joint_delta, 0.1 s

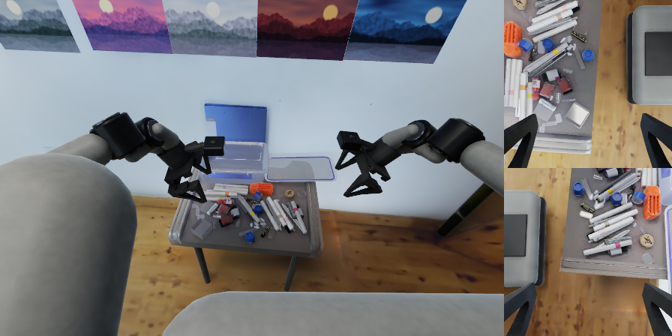R joints -14 60 -15 -119 3 22 -76, 486 -175 256, 0 55 -83, 100 0 0, 89. L joints -13 66 -17 -129 2 30 -74, 459 172 263, -1 -46 -89, -100 0 1, 89. Torso joints 440. Base. Camera 63 60 717, 71 0 -71, 1 -100 1

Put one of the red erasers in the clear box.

B510499500
